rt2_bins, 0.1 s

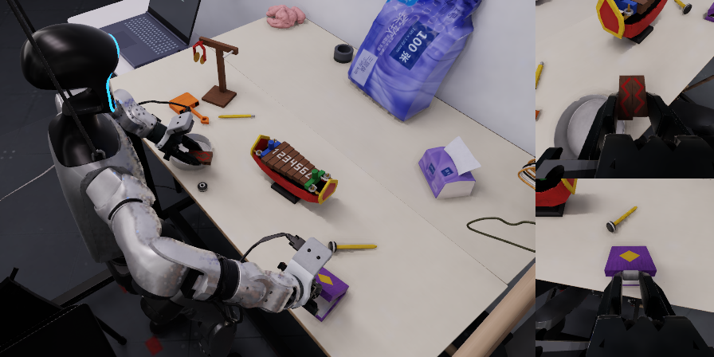R 266 -340 85, 62 20 -76, 32 -95 1, 22. L 213 99 68, 64 -42 -64, -55 -83 -1, 35. Camera -8 -657 851, 32 58 -75, 88 -48 0

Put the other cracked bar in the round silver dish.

0 125 127 122 129 126 128 223 128 139 127 127 128 128 181
